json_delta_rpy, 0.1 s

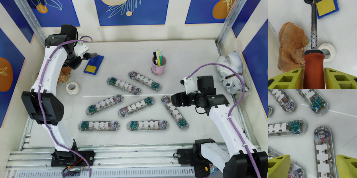R 253 -213 145, 48 46 -75, 38 -87 -30, 59. L 415 305 230, 35 21 -91, -54 -75 -38, 25. Camera -164 -6 956, 50 1 -86, -2 -100 -2

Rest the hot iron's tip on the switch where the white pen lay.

{"right": {"grip": 0.65}, "left": {"position": {"x": 2.2, "y": -0.3, "z": -2.0}, "grip": 0.00}}
